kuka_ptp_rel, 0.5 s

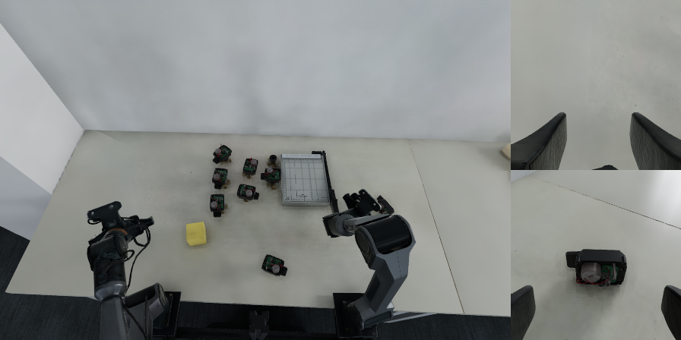R joints 19 106 -33 89 -59 -25, 323 -388 61, 46 -75 -47, -85 -53 1, 93. L joints 25 44 -29 -2 40 1, 197 386 171, 58 28 -77, 44 -90 -1, 45. Camera -94 -2 937, 54 2 -84, 4 -100 0

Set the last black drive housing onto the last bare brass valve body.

R: PTP_REL {A1 -0.31, A2 2.45, A3 0.42, A4 -1.45, A5 -2.24, A6 3.97}
R: GRIP(92.5)
L: GRIP(45.4)
